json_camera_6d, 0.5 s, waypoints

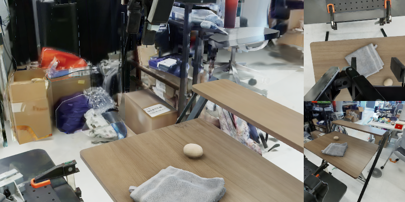R -21 -115 660, -18 90 40, -45 -44 78, 58. Camera 592, 0 -92 -40
{"arm": {"position": [-0.021, -0.115, 0.660], "rotation": [-0.875, 0.039, -0.483, -0.448, -0.441, 0.778], "gripper": 0.058}}

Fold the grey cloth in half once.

{"arm": {"position": [0.108, 0.037, 0.742], "rotation": [-0.741, 0.177, -0.648, -0.543, -0.725, 0.424], "gripper": 0.058}}
